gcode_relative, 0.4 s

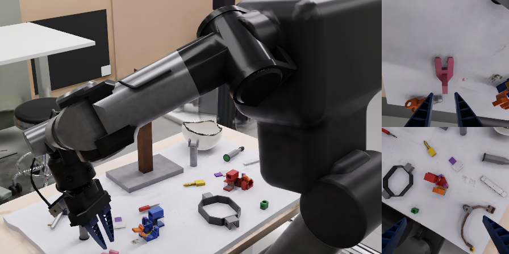R 257 -257 224, 20 33 -92, 43 -88 -22, 101. L 283 312 55, -34 -14 -93, 38 -92 -1, 27. Camera -554 884 768, 65 -65 -40, -71 -70 0

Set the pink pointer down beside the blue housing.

T2 G91 G1 X-4.5 Y-3.7 Z-10.3 A0.0 B0.1 C-0.1 S25.8
